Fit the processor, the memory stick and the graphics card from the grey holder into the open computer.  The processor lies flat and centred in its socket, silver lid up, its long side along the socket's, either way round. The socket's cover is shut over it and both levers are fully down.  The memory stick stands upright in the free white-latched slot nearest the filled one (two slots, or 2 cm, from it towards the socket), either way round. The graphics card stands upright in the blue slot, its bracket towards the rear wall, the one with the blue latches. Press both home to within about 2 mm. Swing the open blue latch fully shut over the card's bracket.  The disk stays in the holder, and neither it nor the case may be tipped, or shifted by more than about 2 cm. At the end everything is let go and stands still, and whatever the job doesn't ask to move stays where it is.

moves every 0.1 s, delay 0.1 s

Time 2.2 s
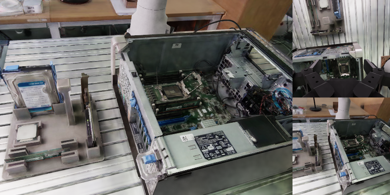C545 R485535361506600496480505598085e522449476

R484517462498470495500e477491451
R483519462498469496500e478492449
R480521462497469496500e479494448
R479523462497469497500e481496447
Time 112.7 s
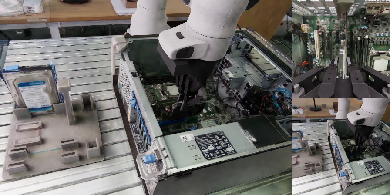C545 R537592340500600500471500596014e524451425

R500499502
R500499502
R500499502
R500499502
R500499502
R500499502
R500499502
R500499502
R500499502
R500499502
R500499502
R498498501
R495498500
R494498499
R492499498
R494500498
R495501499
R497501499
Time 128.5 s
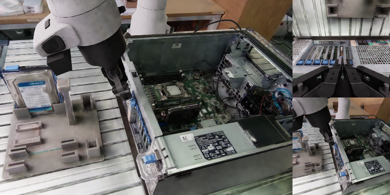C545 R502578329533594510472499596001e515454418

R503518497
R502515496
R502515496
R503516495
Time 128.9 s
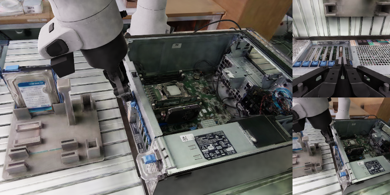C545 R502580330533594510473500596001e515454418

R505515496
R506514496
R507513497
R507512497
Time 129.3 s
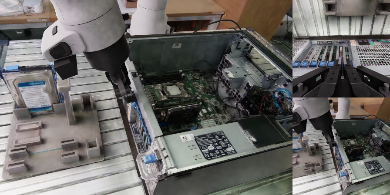C545 R503581330533594510473500596001e515454418

R506511496
R504510496
R504509496
R504509496
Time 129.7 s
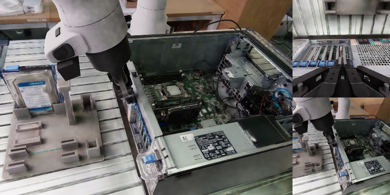C545 R504581331533594510473500596001e516454418

R504509496
R504509496
R503508497
R503507497
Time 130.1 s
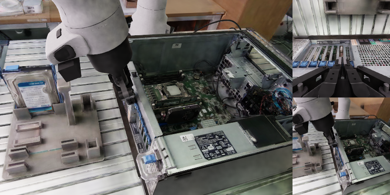C545 R504582330533594510473500596001e516454418

R502507497
R502507497
R498506496
R493505494
R491505494
R489506493
R490507493
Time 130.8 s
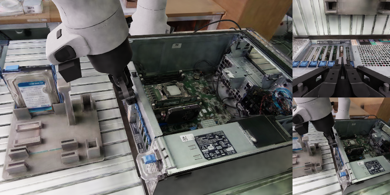C545 R504582330533594510472500596001e516454418

R491508493
R493508494
R495508495
R497508495
R499508496
R501508497
R504508497
R503508497
R503508497
R503508497
R503508497
R503508497
R503508497
R503508497
R503508497
R503508497
R503508497
R501503497
R498498497
R495493496
R493489496
R490490495
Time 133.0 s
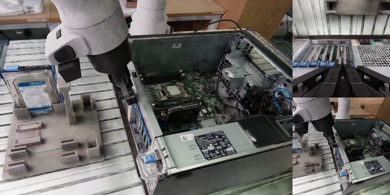C545 R504582330533594509472500596001e516454417

R488492496
R487495497
R486498498
R488501498
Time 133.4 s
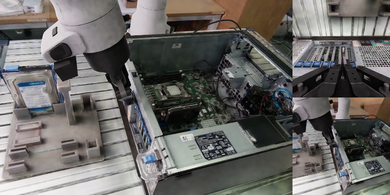C545 R503581329533594508472501596001e516454417

R491504498
R493505499
R494506498
R496506498
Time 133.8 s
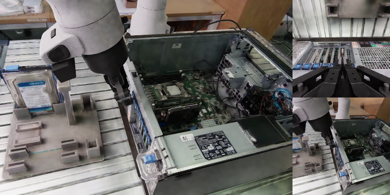C545 R503582329533594509472500596001e516455417

R497506497
R497504496
R497502495
R497501495
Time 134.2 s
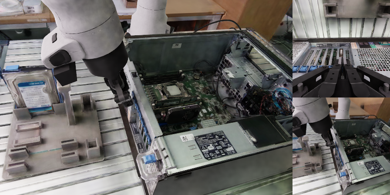C545 R503584330533594510472499596001e516455416

R497500494
R497500495
R497500497
R498500499
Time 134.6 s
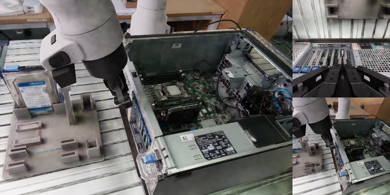C545 R502584328532594510471500596001e516456415

hold
R499499502
R499498502
R499498502
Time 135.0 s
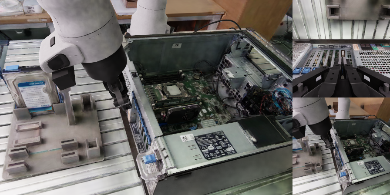C545 R502584328532594510471500596001e516456414

R499498501
R499499501
hold
hold
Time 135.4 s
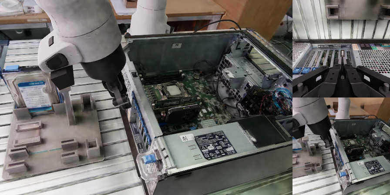C545 R502584328533594511471499596001e516456414

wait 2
R502499501
R504499502
R506499502
R507499503
R509499503
R511499504
R512499504
R513499505
R512499505
R510499506
R509499506
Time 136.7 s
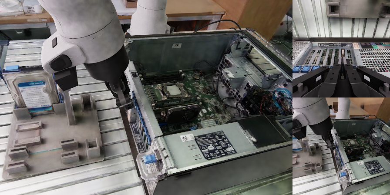C545 R503584328533594511470499595001e516456414

R508499505
R507499505
R507499505
R507498504
R507498504
R507498504
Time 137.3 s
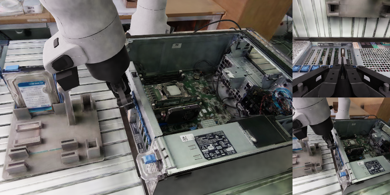C545 R504584328533594511470500595001e516456414

R507498504
R507498504
R507499504
R507499504
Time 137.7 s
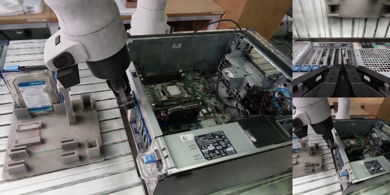C545 R504584329532594509471501596001e516456415

R507499504
R500497502
R493496500
R486484498502500499540
R480473496502500499540
R474452494501500500540
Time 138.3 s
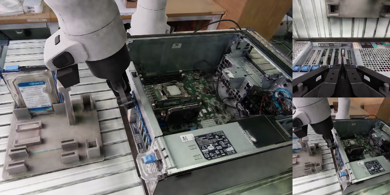C545 R504583329533594509471500596008e516455416

R469437491501500501540
R472448493501499502540
R477465496501499502540
R481485499502499503532
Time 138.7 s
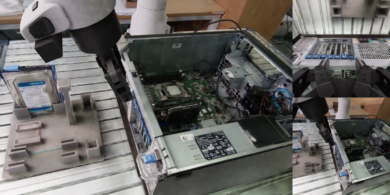C545 R500569327535593508472502596059e514453421

R483499501503499503519
R484503501504499504506
R483503501504499504500
R485502499503500503500
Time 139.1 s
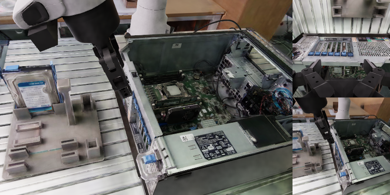C545 R499566327534593508471502596085e514452423

R489502496
R493502495
R496502495
R499502497
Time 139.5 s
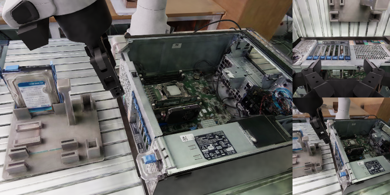C545 R496566327533594510471500596085e513453422

hold
hold
R502499501
R502498501
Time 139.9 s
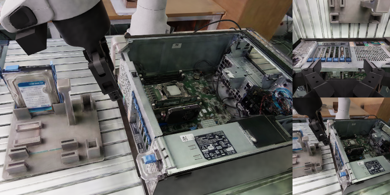C545 R495567326532594511471499596085e514453420

R502498501
R502498501
R502498501
R502498501
R502498501
R502498501
R502498501
R502498501
R502498501
R502498501
R502499501
R501499502
R501500502
R501501502
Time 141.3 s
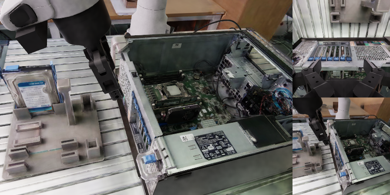C545 R496567326532594510471499596085e514453420

R501501502
R501501502
hold
hold
hold
